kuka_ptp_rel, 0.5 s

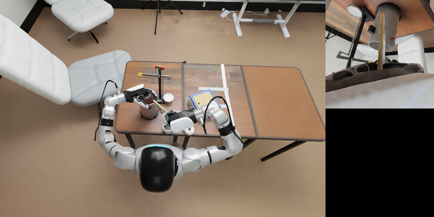R joints -48 -82 21 -19 -94 -49 -76, 231 -38 292, 68 46 -57, -67 71 -22, 7, tips -18 127 163, -20 143 169, -20 111 95, -39 113 88, -57 125 83. L joints -26 46 -9 10 -27 0 -60, 305 48 261, -51 -79 -34, 79 -59 18, 34, tips 5 110 172, 5 158 173, 13 112 98, 34 115 95, 53 125 92. Camera -173 -20 1067, 49 1 -87, 4 -100 0

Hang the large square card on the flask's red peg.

R: GRIP(0.0)
L: PTP_REL {A1 2.38, A2 -0.58, A3 -0.93, A4 -6.60, A5 -0.68, A6 5.00, A7 3.70}
L: GRIP(32.1)
